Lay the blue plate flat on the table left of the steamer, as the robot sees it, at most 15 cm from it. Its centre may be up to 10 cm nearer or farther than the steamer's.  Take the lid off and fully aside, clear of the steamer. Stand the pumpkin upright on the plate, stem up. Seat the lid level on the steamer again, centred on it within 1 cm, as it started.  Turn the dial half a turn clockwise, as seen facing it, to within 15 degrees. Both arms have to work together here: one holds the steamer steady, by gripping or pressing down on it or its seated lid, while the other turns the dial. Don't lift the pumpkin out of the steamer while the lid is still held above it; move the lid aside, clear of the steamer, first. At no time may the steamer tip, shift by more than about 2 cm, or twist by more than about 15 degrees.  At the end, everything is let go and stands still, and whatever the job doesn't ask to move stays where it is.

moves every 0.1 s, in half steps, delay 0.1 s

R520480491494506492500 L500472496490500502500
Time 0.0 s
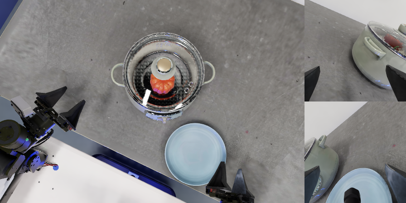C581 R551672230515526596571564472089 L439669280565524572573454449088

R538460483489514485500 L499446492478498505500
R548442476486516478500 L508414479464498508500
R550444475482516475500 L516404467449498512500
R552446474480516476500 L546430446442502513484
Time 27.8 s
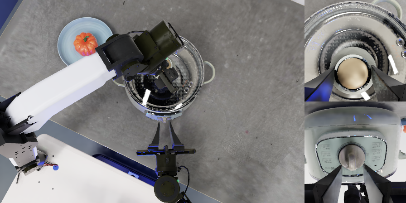C581 R504677261496518598400497497028 L503658298533592522555501416045

R501502506500500500486 L500508500500500500460
R502504504499500498492 L503510501499500498460
R500504504 L501514502
R499504503 L501514502
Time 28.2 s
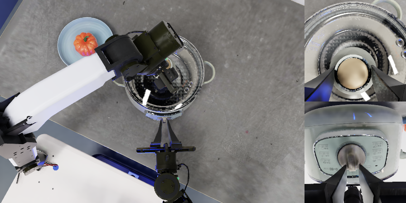C581 R504677262496517598400496497015 L503658298534591523555500416045

R499504503 L501514502
R499504503 L500514500
R499504503 L500512500
R499504503 L500512500
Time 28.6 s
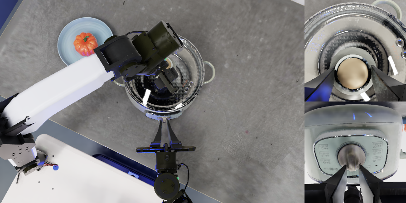C581 R504677262496517599400497497015 L504658298534591523555500416045

L499512498
L499512498
L497512499
L497512499
L497512499
L497512499
L499512498
L498512496
R502504499496504526500 L497512497
R504504500497508552500 L497512497
R506504499495512572500 L497510497
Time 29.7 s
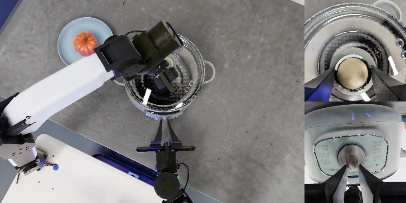C581 R504677262496517598401488498015 L504658298535591523555500416045

R506504499496514579500 L497512497
R506506499494516588500 L496510495
R505508498495516596500 L496510495
R504510498496518607500 L496510495
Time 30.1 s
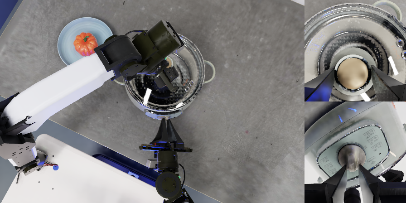C581 R506677263497517598418443508015 L504658298535591523555501416045

R504510498497518615500 L496510495
R501510497497518624500 L496510495
R498510496497518629500 L495510494
R495510498498518631500 L495510494
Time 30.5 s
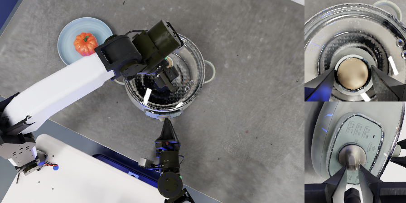C581 R507679262499517598477404517014 L504658299535591524555501416045

R493508499499518632500 L496510495
R490506498498518631500 L495510494
R488504499498516626500 L495510494
R488502499498516617500 L495510494
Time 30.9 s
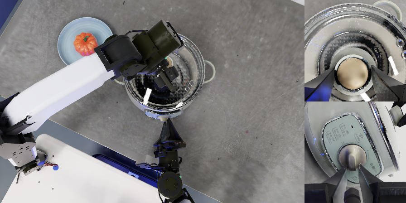C581 R507682262498518598553417516014 L504658299535591524555501416045

R488498499499516610500 L495510494
R488496499499514599500 L495510494
R491494500500514592500 L495510494
R491492500501514585500 L495510494
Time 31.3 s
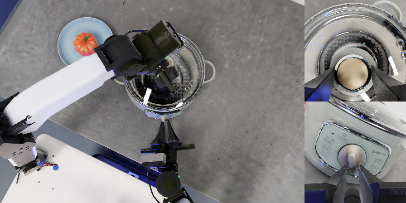C581 R505683262497519598593465510014 L504658299535591524555501416045

R491490500501514581500 L495510494
R496490500502508552500 L495510494
R498490501503504525500 L495510494
R500490500502502510500 L495510494
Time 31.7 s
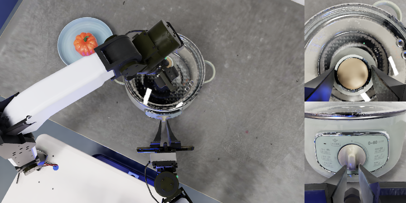C581 R504683262496519598600503503014 L504658299535591524555501416045

R500488500503502507500 L495510494
R500490500504502505500 L495510494
R500490500504502505500 L495510494
R500488500 L495510494
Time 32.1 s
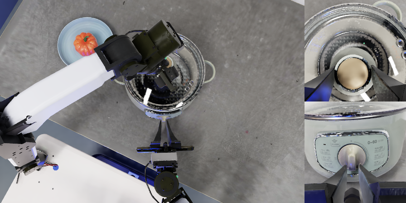C581 R504683262496519598600505503014 L504658299535591524555501416045

R500490500 L495510494
R500490500 L495510494
R500490500 L495510494
R500490500 L495510494
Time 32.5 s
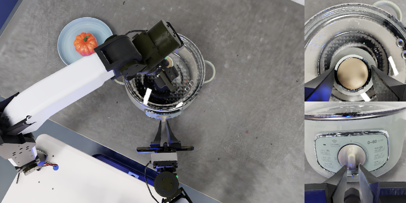C581 R504683262496519598600505503014 L504658299535591524555501416045

R498492501 L495510494
R498494501 L495510494
R498494501 L495510494
R499496503 L495510494
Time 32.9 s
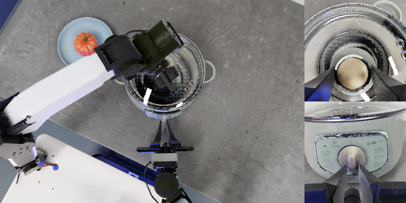C581 R504683262496519598600506502015 L504658299535591524555501416045

R499496503 L495510494
R501496502 L495510494
L495510494
R501496502 L495510494
L495510494
L495510494
L495510494
L495510494
L495510494
R500496496 L495510494
R500496491 L495510494
R501492473500500500513 L497504497
R501492458495498498513 L498498501
R506506449481500491517 L498496501497500503523
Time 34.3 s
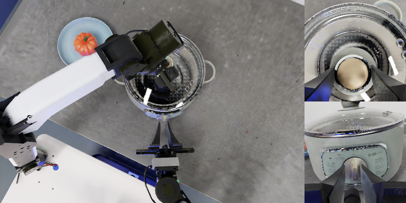C581 R503676260495511599599511504023 L504658299534591523555501416045

R509508452474500486510 L497496499499500503523
R509528467474502486505 L491474495500500500520
R509550481477502484500 L486444493
R508552488480500485500 L482420489
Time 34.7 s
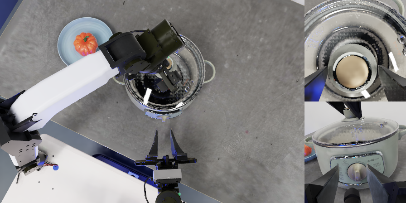C581 R503671254495515599599512503036 L503658298531593521555500416067

R507542490485500487500 L476406487504500494500
R505540491485500487500 L476410485
R505538491485500487500 L478422486
R505530491489500490500 L487450491
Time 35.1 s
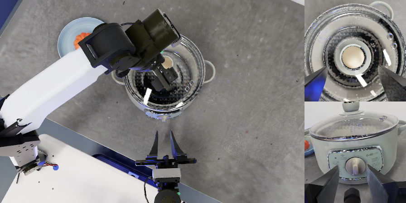C581 R504673254495518598600509503036 L500645296532592521555500416068

R504520494493500494500 L493474494
R501510497 L497484497
R500506500 L499480498
L500480500
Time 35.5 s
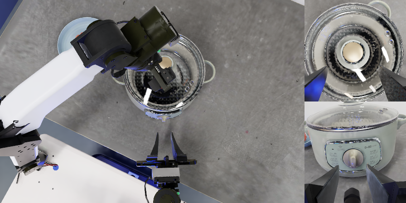C581 R504676253496522597600506503036 L498643295531593521555500416068

L500480500
L500482500
L501486502
L501494502
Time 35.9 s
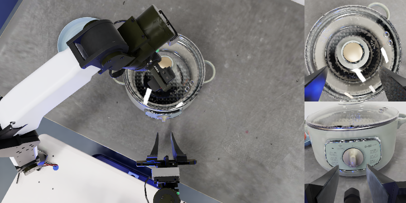C581 R504676253496522597600506503036 L498641295533592522555500416068

hold
hold
hold
hold
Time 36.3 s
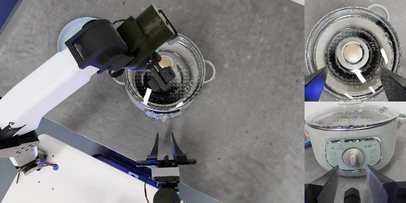C581 R504676253496522597600506503036 L498641295533592522555500416068

hold
hold
hold
hold
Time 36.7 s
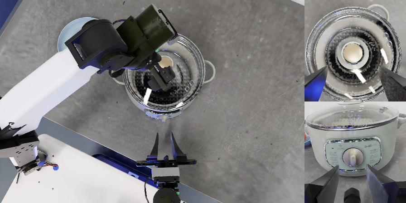C581 R504676253496522597600506503036 L498641295533592522555500416068

hold
hold
hold
hold
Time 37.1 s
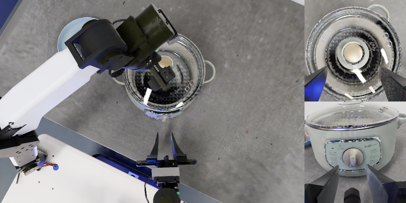C581 R504676253496522597600506503036 L498641295533592522555500416068

done
